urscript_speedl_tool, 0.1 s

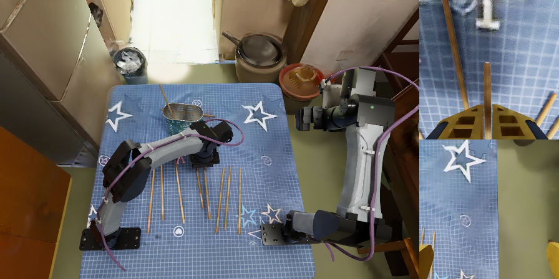R 325 619 394, -1 89 46, 100 0 1, 93. L -14 875 362, -2 100 5, 99 1 11, 3. Camera 920, 1 88 47, 100 -1 0

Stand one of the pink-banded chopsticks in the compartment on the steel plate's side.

speedl(in_tool([0.000, 0.000, 0.000, 0.00, 0.00, 0.00]), a=5) # right
rq_move(0) # right
speedl(in_tool([0.003, 0.004, -0.008, -0.02, 0.05, -0.05]), a=5) # left
rq_move(255) # left
